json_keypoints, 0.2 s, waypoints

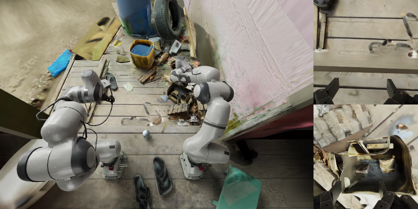R 659 -271 41, -7 -15 -99, 68 72 -16, 73. L 359 356 239, 0 1 -100, 1 -100 -1, 88. Camera -121 -25 1167, 45 0 -89, 0 -100 0
{"right": {"points": [667.3, -253.3, 159.4, 627.3, -304.6, 48.4, 690.2, -237.8, 33.8]}, "left": {"points": [359.4, 354.0, 359.0, 359.4, 301.7, 238.3, 358.7, 409.5, 239.8]}}

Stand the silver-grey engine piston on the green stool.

{"right": {"points": [616.9, -222.1, 181.0, 565.3, -268.6, 69.9, 647.7, -204.6, 54.8]}, "left": {"points": [359.4, 354.1, 359.1, 359.4, 301.6, 238.4, 358.7, 409.7, 239.8]}}
